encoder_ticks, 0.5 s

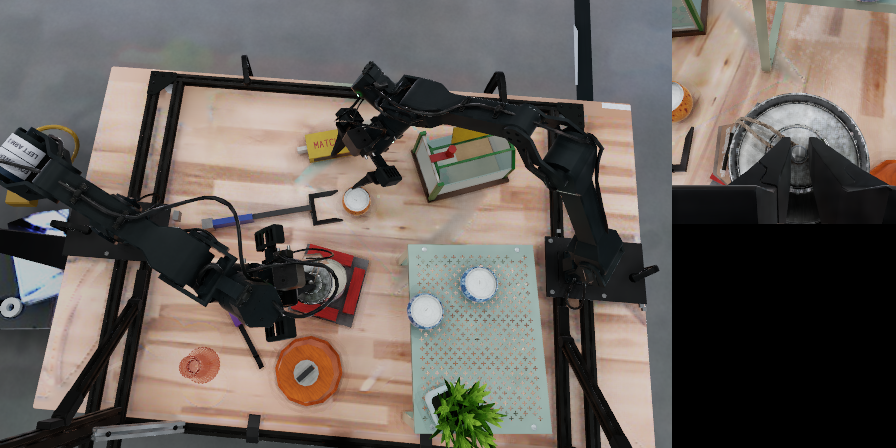R joints -30 130 97 -35 -40 -57, 158 30 78, -41 56 -72, -81 -58 1, 79. L joints -26 84 63 -29 -27 -29, -98 77 192, 16 -68 -71, -97 -23 0, 9. Camera -200 25 1005, 25 2 -97, 9 -100 1
1702,3531,3155,1646,1593,1396,79,1750,3008,2763,1721,1739,1718,9

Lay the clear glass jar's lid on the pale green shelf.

1595,3530,3121,1719,1707,1497,80,1750,3008,2763,1721,1739,1718,0
